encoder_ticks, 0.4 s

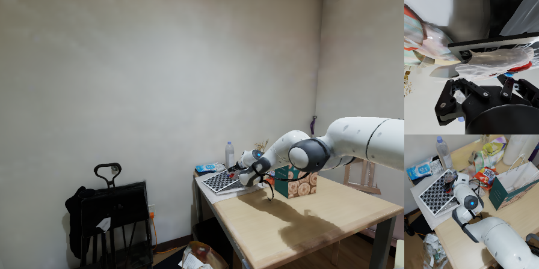R joints -21 82 -1 -52 -10 189 5, 871 -323 79, 77 -28 -57, 27 96 -12, 88. Camera 168 479 520, 80 -58 -15, -59 -81 -4
1812,2982,2032,1461,1933,4200,2101,88

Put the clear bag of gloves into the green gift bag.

1812,2983,2033,1462,1933,4200,2101,48
